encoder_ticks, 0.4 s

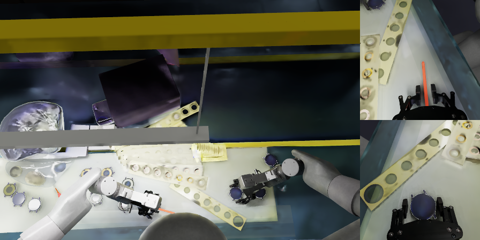R joints 78 64 -128 -90 34 -24 45, 267 -212 17, -18 67 -72, 97 26 -1, 57. L joints -17 57 51 -110 -5 10 -62, 226 99 41, -20 -61 -76, -95 31 0, 21. Camera 79 12 1181, 40 -2 -92, -5 -100 0
2933,2776,596,1028,2436,1780,2556,57,1855,2692,2624,800,1989,2162,1341,21

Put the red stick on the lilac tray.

2965,2808,599,992,2439,1802,2582,56,1853,2665,2642,834,2011,2142,1345,20
